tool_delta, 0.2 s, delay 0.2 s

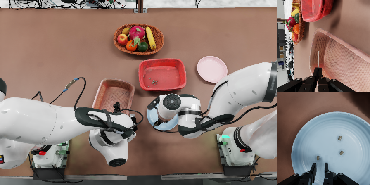R 134 1011 204, 0 100 1, 73 -1 69, 21. L -119 912 267, -9 57 81, 7 82 -57, 4. Camera 1049, 0 94 35, 100 0 0

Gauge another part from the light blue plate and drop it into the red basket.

R504493504501499501500 L500500500500500500496
